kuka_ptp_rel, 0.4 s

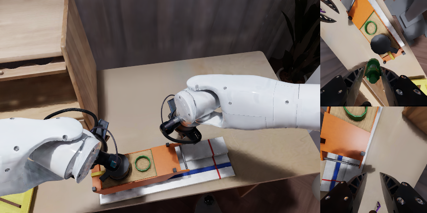R joints 15 -47 -32 -106 21 32 48, 439 -121 133, 21 10 -97, 89 39 23, 30. L joints -40 -46 43 -133 -24 42 -44, 363 120 216, 39 -2 -92, -77 54 -34, 36. Camera 88 -12 817, 54 -8 -84, -14 -99 0

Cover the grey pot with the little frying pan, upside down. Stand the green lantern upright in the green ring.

R: PTP_REL {A1 -2.80, A2 6.16, A3 0.77, A4 2.52, A5 -4.07, A6 -3.53, A7 -1.01}
R: GRIP(29.8)
L: PTP_REL {A1 0.53, A2 -6.71, A3 -3.98, A4 3.31, A5 -1.49, A6 -1.27, A7 -1.91}
L: GRIP(0.0)
